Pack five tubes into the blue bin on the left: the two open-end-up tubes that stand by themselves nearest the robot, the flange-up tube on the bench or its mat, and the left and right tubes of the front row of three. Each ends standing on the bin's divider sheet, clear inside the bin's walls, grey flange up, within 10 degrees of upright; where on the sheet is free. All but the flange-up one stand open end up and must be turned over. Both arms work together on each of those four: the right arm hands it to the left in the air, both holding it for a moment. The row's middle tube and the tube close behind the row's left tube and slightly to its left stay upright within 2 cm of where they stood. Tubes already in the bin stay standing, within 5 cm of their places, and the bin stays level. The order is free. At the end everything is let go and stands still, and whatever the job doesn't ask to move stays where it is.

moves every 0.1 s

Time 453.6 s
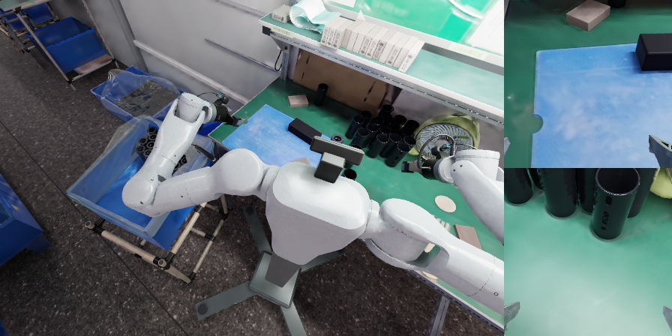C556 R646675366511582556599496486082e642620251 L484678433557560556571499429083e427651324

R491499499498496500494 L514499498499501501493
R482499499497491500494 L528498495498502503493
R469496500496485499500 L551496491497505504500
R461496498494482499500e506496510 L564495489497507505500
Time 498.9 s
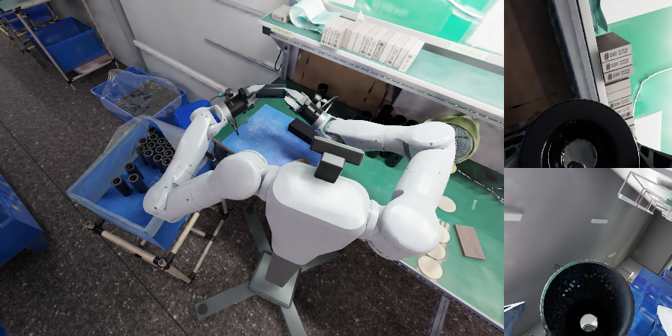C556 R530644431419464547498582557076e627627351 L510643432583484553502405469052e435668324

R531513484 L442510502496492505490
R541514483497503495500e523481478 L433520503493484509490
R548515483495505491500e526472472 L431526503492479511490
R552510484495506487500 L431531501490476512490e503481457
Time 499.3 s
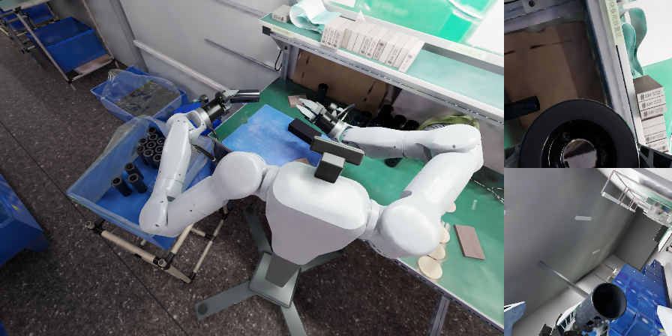C556 R546651424419474552508584553076e636620342 L484652434569499572519404481052e436666311

R554509486494507486500 L432533501489475514490e503479462
R555507487494509484500 L434534497488476515490
R555507487494509483500 L434532495489476515490
R555504487494509483500 L435531490489477516490
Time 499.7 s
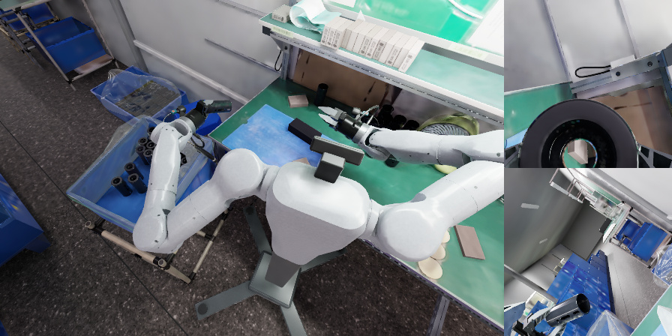C556 R567657419422500562533584542076e644608326 L456665433538524589541409507052e439659298

R555504488493510483500 L435531486489479516490
R554503487493509482500 L435529482489480516490
R553503486494509482500 L436528478488481516490
R553503486494509482500 L437527473488483516490
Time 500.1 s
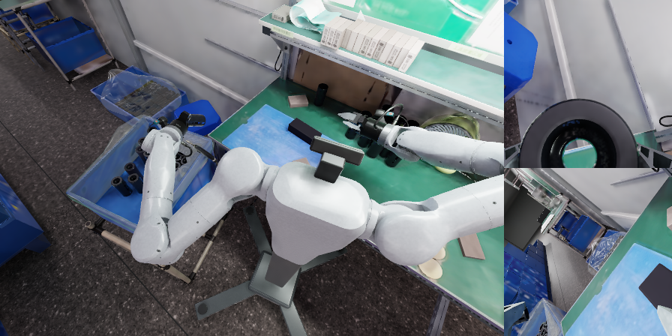C556 R588661414433527570559576527076e647598308 L430677425504544590555424535052e442655290

R552504484493509482500 L438526471488484516490e511502488
R551503483493509482500 L438525466488484516490e512506488
R550503482493509482500 L442522465489485515490
R549504481494509482500 L443522460488485515490
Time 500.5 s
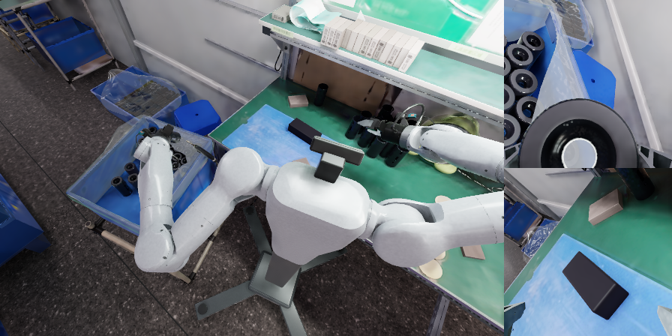C556 R607664407450548572577562512076e645591296 L408687413477555580559443556052e445655286

R549505479493509482500 L444523457487485515490
R548506477492509481500 L448524452487485515490e513505489
R548505477493509480500 L450523449487486515490e515509490
R546507477493508481500e486486484 L455522448488487513490
